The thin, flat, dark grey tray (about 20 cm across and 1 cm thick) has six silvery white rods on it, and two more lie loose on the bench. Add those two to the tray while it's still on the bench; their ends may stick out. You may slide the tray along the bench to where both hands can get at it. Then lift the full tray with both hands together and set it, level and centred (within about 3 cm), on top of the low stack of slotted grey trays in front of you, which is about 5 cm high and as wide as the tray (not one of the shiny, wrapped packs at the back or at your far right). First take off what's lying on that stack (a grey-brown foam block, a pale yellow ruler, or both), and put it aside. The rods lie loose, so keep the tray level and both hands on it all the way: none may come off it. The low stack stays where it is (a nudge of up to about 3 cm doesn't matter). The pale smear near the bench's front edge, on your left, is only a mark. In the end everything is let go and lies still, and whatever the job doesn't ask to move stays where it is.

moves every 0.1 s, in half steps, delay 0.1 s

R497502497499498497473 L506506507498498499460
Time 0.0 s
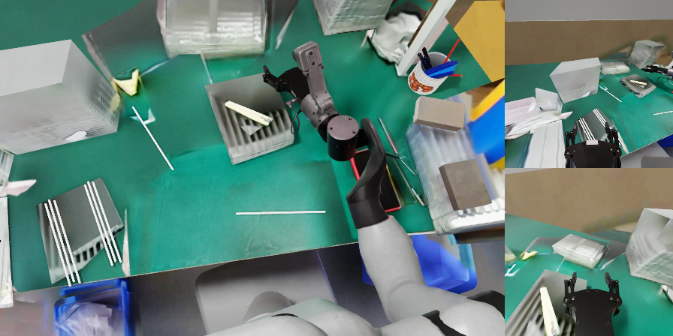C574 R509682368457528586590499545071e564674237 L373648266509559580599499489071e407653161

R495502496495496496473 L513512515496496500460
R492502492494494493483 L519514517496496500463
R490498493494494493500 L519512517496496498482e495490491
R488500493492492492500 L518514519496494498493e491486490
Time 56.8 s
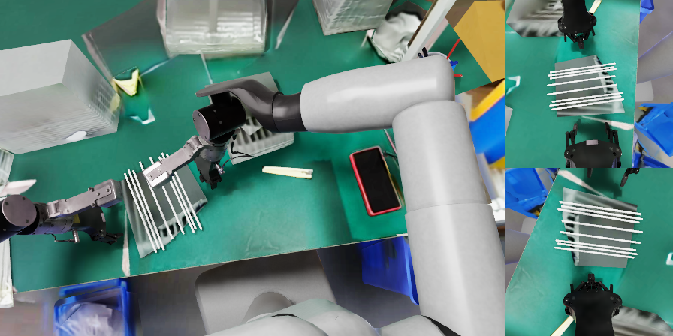C574 R462706303471594482446499584000e550607304 L409706280532594511534500406070e375611202

L500500500501500498460
L500502500500498500460
L499500502500498500462
L500500500500500500474
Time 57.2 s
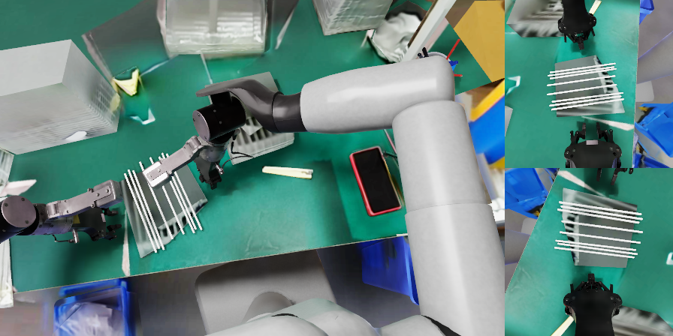C574 R462706303471594482446499584000e550607304 L410706280533594512534500406018e375611201

L500500500500500500491
hold
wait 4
R498510499 L502510501
R496518498 L504518502
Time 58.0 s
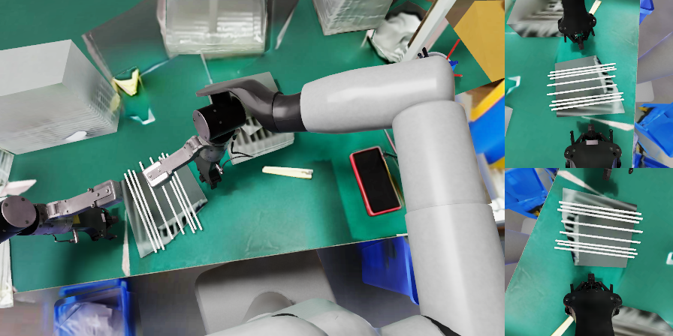C574 R462706303471594482446499584000e550607304 L410706280533594512534500406000e375611201

R495522496 L506526501
R495524496 L509526500
R498524495 L509526500
R498522495 L507524499
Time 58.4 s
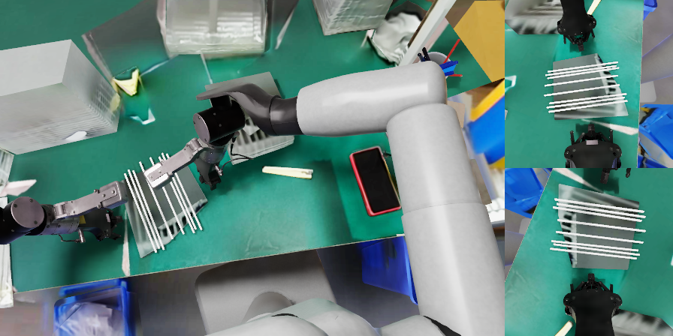C574 R461710304470594482447499585000e548609303 L411710281532594512534500406000e376613203

R498522495 L504522500
R497520497 L504520500
R498516495 L504516500
R495510496 L504510500
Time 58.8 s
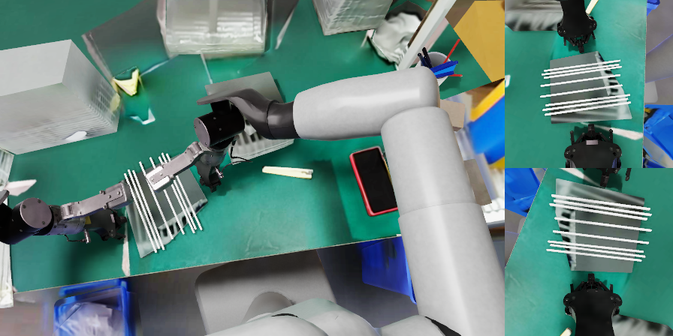C574 R461714303470594482447499585000e547612303 L411714281533594512534500406000e376614205

R496506494 L506506501
R495504496 L505504502
R493502495 L506504501
R492502492 L505502502
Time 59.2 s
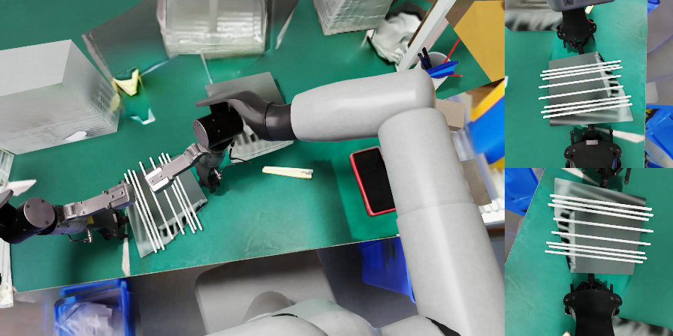C574 R460715303470594482447499585000e546612303 L412715282533594512534500406000e376615206

R492502492 L507502503
R492502492 L510502502
R492500492 L510500502
R489498491 L514500504
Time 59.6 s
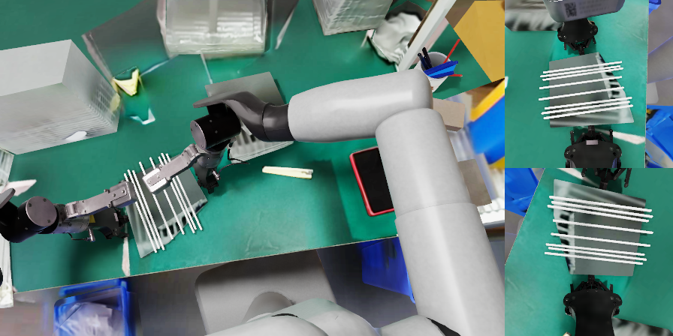C574 R459715303471594482447500585000e545613303 L413715282532594512534500406000e377615206

R487496490 L515498505
R485494489 L517494505
R485486489 L517486505
R486478487 L517478505
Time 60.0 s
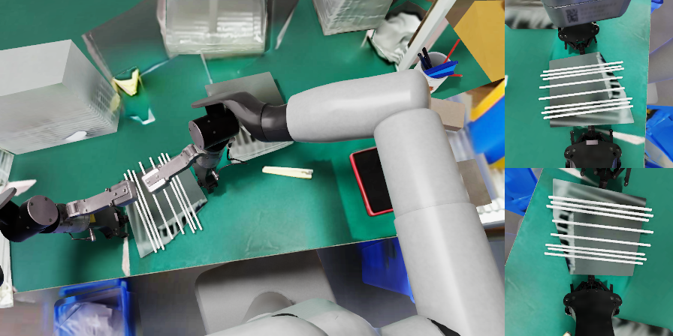C574 R459715303472594483447500585000e545612303 L413715282531594511535499406000e377615206

R486468487498494504500 L515470506
R485462489498496504500 L514466508
R485472489 L516474509
R486484487498496505500 L516486509
